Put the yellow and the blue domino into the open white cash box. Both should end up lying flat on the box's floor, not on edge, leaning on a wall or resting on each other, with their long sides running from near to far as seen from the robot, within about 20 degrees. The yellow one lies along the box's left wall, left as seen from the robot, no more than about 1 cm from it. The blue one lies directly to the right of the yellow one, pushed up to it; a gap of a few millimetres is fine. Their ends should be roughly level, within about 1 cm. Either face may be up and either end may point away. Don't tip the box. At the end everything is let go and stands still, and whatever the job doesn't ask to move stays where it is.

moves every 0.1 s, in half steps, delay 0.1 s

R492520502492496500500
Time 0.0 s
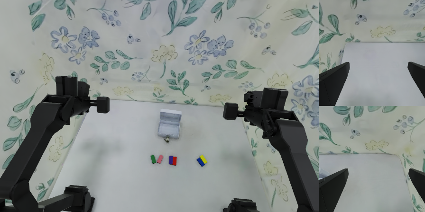C551 R590628356506561579600500492087 L435632363504566575600500495086

R468570505472488498500
R435634499444476496500
R411686475422466490500
R403706442407458484500
R407698407404454479500
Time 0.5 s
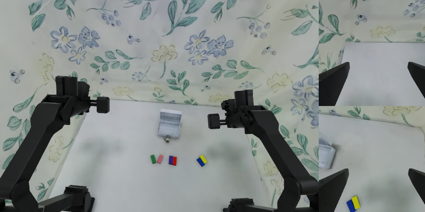C551 R574662351498592540599496515086 L435632363504566575600500495086

R425670383407454476500
R448630378417460475500
R471588396434468476500
R487546435460480485500
R496516474484490494500
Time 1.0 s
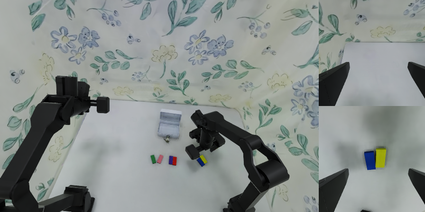C551 R562691325513597478588499547086 L435632363504566575600500495086

R501502496
hold
hold
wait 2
R502512499500500500469
R504524501500500500469
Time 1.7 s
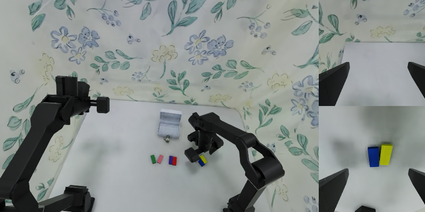C551 R562692325514596477587499548073 L435632363504566575600500495086

R506530500500498500482
R505530503
R504522501
R502522499
R500524500
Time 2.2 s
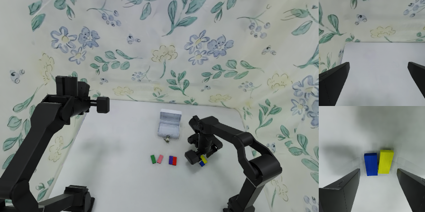C551 R564699325514596477587499549054 L435632363504566575600500495086

R500520500
R500512500
R500504500499498498476
R499502498499498498476
R500500500500500500488
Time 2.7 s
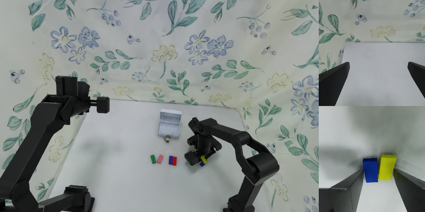C551 R564702325514596478587499550034 L435632363504566575600500495086

hold
hold
hold
R500488500500500500506
R500476500
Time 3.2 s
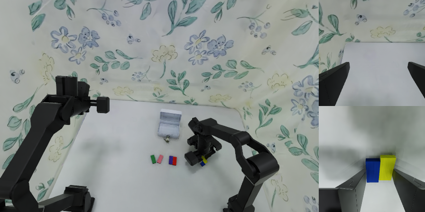C551 R564701325514596478587499549034 L435631363504565575600500495086

R500470500
R500470500
R501470502
R499470502
R499470502
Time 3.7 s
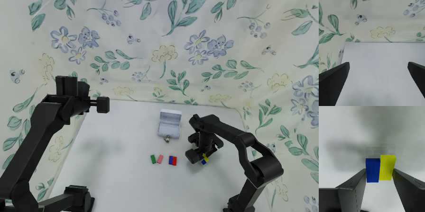C551 R564694325514596478587499549035 L435631363504565575600500495086

R500472500
R501470502
R500470500
R501470502
R500472500
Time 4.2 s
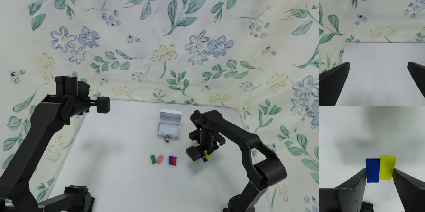C551 R564686325514596477587499549035 L435631363504565575600500495086

R500484500495454510500
R498494501488408522500
R501500502485386526500
R501500502485388526500
R500500500485388526500
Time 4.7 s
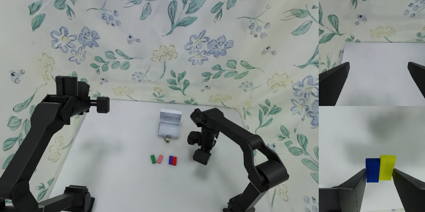C551 R564684325514597478534516592035 L435631363504565575600500495086

R500500500485388526500
R500498500485388526500
R500500500485388526500
R500500500485388526500
R500500500483388526500
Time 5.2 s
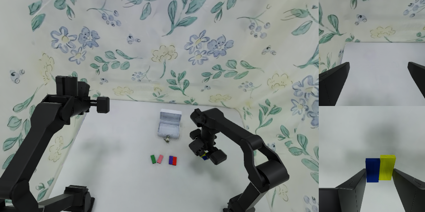C551 R564684326513597478439526575035 L435631363504565575600500495086

R502500501490432516500
R501500502497478505500
hold
hold
hold
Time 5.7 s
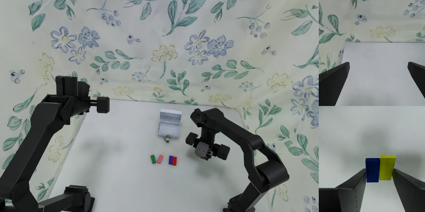C551 R563684326513596477418523552035 L435631363504565575600500495086

hold
R486502521507494502500
R447504573522478504500
R391504629540460507500
R341502659553450509500
R317496648555450510500
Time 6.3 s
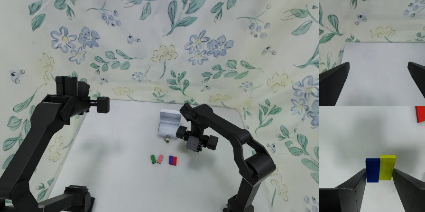C551 R544686347512599503407510535035 L435631363504565575600500495086

R325490614550458512500
R378492566534472509500
R449496526514490504500
R492498509
hold
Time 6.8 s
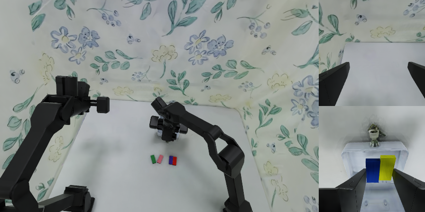C551 R520685363503596528401499516035 L435631363504565575600500495086

hold
hold
hold
R497508509499498498500
R494516516
R491520519
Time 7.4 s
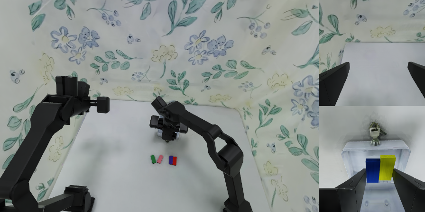C551 R519687364503596528401499515035 L435631363504565575600500495086

R493520519500498500500
R494520523
R494520521500496500500
R494520521
R496522514
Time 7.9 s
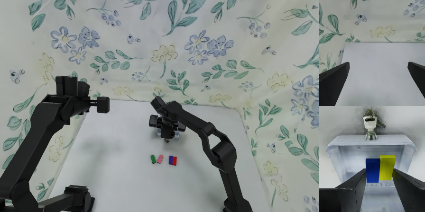C551 R518692369503596528401500514035 L435631363504565575600500495086

R497526509
R499528504
R499530504
R501522504
R501518502
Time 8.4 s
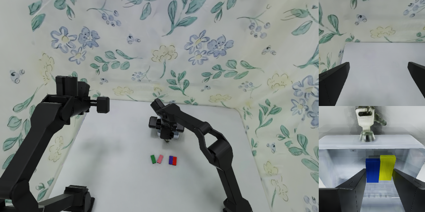C551 R517698371503596528401499514035 L435631363504565575600500495086

R500516500
R499514498
R500508500
R501502502500500500514
R500502500500500500513
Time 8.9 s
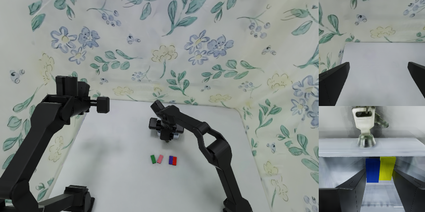C551 R517701371503596528401499514039 L435631363504565575600500495086

R500500500500500500508
hold
hold
hold
hold
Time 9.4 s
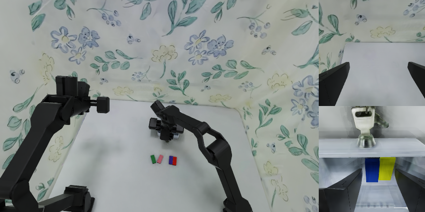C551 R517701371503596528401499514046 L435631363504565575600500495086

hold
R501490498
R501478498
R508476498
R511480497
R520488496500500500487
R525496494499498498487
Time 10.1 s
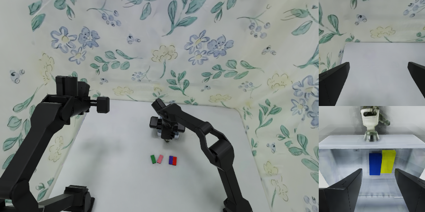C551 R519697370503596528401499514037 L435631363504565575600500495086

R530502497499500498463
R527502498500500500473
R520510498500500500480
R514516498
R508518498
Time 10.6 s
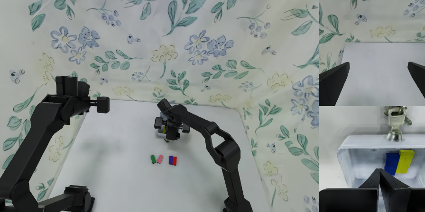C551 R525698370504596527401500514000 L435631363504565575600500495086

R502518499
R492512502
R486510502
R476502505
R472498504
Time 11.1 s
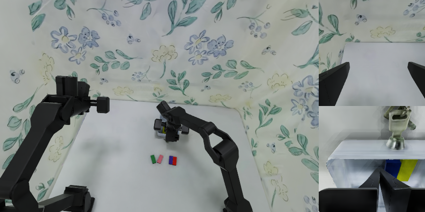C551 R523701370503596527401500513000 L435631363504565575600500495086

R470498505
R480500504
R488500502
R492502500
R494498502
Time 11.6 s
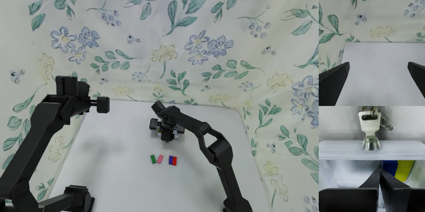C551 R518701370503596527401500513000 L435631363504565575600500495086

R499494502
R504484499
R508474498
R507470496
R504470493
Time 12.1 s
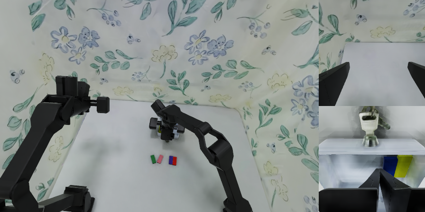C551 R518697370503596527401500513000 L435631363504565575600499495086

R504470493
R505480494
R503480495500500500540
R503476491500500500540
R503470489500500500540
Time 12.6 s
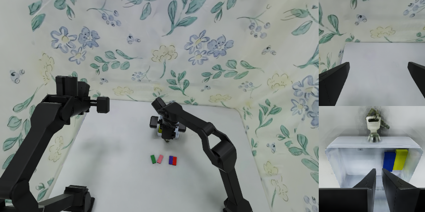C551 R519692368503596527401500513030 L435631363504565575600499495086

R500478494501500502520
R501490498
hold
hold
hold
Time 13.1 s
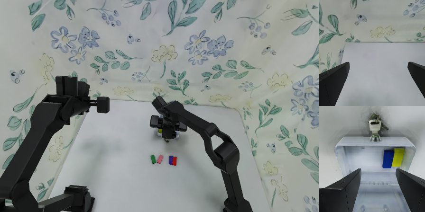C551 R519689367503596527401500513050 L435631363504565575600499495086

hold
R506494498
R520482492
R540466480504500499500
R563454468506502498500
R577450458508500498500
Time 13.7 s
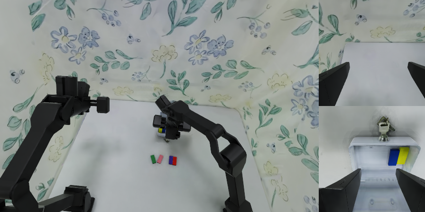C551 R526683363503596529401499513050 L435631363504565575600499495086

R584450447508500498500
R588460440508500498500
R585468437508502498500
R579480438508502498500
R567488444506500498500
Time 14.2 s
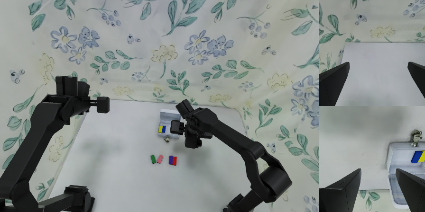C551 R549672347505593536401500514050 L435631363504565575600499495086

R551496455
R529498472504500499500
R511500488
hold
hold
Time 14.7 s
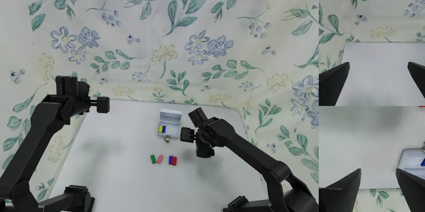C551 R554672342505592538401500514050 L435631363504565575600499495086

hold
hold
hold
hold
hold
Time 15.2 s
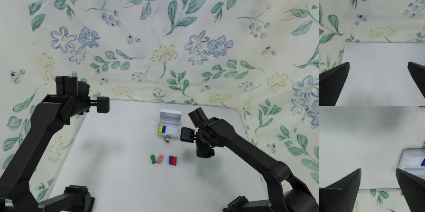C551 R554672342505592538401500514050 L435631363504565575600499495086

hold
hold
hold
hold
hold
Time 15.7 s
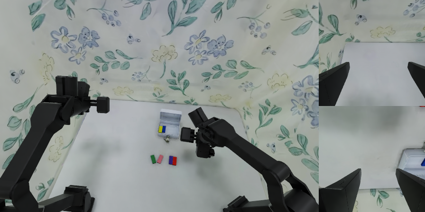C551 R554672342505592538401500514050 L435631363504565575600499495086

hold
hold
hold
hold
hold
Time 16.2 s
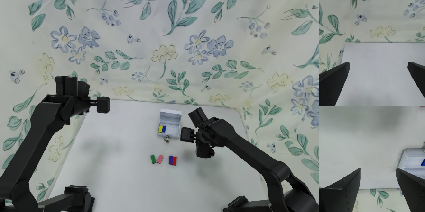C551 R554672342505592538401500514050 L435631363504565575600499495086

done
